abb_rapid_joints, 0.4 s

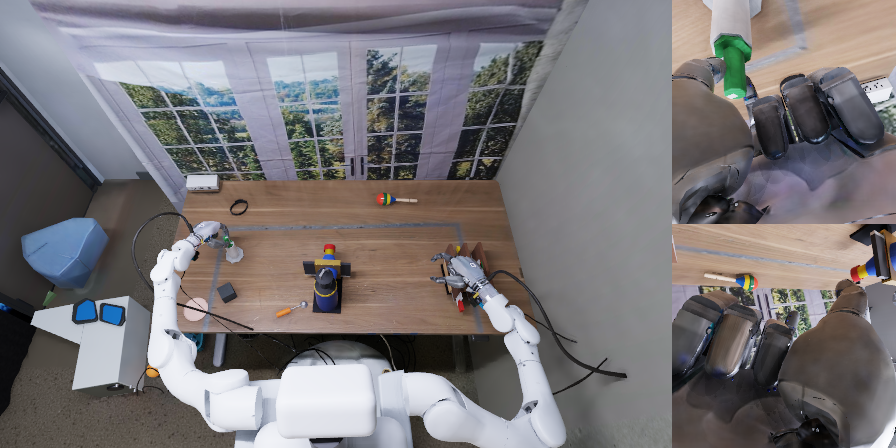R joints -100 -57 28 -98 0 36 7, 430 -374 216, 27 65 -71, -96 20 -19, 51, tips -51 -138 228, -47 -201 228, -17 -149 123, 4 -150 118, 19 -160 112. L joints 26 54 23 -60 26 -25 -23, 660 385 128, 5 -24 -97, 98 21 0, 14, tips -64 148 220, -66 174 223, -35 144 125, -13 145 122, 3 153 113. Camera -113 -18 1442, 53 -2 -85, -7 -100 -2
T_ROB_R: MoveAbsJ [-100.3,-56.8,28.5,-97.7,-0.2,36.3,6.8], vmax, fine, tool0;
T_ROB_R: g_MoveTo 50.8;
T_ROB_R: Set_thumb [-50.5,-138.3,227.9];
T_ROB_R: Set_index [-46.7,-201.0,228.2];
T_ROB_R: Set_middle [-16.8,-148.9,123.1];
T_ROB_R: Set_ring [3.8,-149.8,117.8];
T_ROB_R: Set_little [18.9,-160.0,111.8];
T_ROB_L: MoveAbsJ [26.2,53.6,23.4,-60.3,25.7,-25.4,-22.9], vmax, fine, tool0;
T_ROB_L: g_MoveTo 14.0;
T_ROB_L: Set_thumb [-64.3,148.5,220.4];
T_ROB_L: Set_index [-66.2,174.2,222.7];
T_ROB_L: Set_middle [-34.6,144.5,124.5];
T_ROB_L: Set_ring [-12.7,145.0,122.0];
T_ROB_L: Set_little [3.3,152.7,113.4];

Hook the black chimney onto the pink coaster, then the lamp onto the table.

T_ROB_R: g_MoveTo 49.6;
T_ROB_R: Set_thumb [-50.7,-138.2,227.9];
T_ROB_R: Set_little [18.8,-160.1,111.7];
T_ROB_L: MoveAbsJ [27.3,57.6,19.2,-69.9,21.1,-20.4,-30.6], vmax, fine, tool0;
T_ROB_L: g_MoveTo 0.0;
T_ROB_L: Set_middle [-34.6,144.4,124.6];
